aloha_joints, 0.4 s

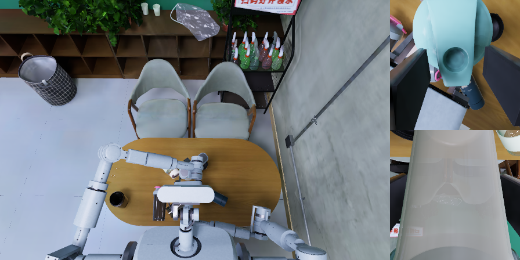R joints -26 96 9 -77 138 -76 87, 465 21 195, 86 5 -51, -6 100 1, 81. L joints -58 103 31 -84 -99 65 -133, 448 2 300, 14 11 -98, 64 -77 1, 49. Camera 65 -22 1526, 46 0 -89, 1 -100 0
[-1.021, 1.806, 0.542, -1.462, -1.728, 1.133, -2.317, 0.56, -0.449, 1.676, 0.150, -1.337, 2.411, -1.327, 1.519, 0.92]

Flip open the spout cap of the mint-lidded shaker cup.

[-0.997, 1.797, 0.535, -1.459, -1.701, 1.142, -2.322, 0.32, -0.449, 1.676, 0.151, -1.337, 2.411, -1.327, 1.521, 0.45]
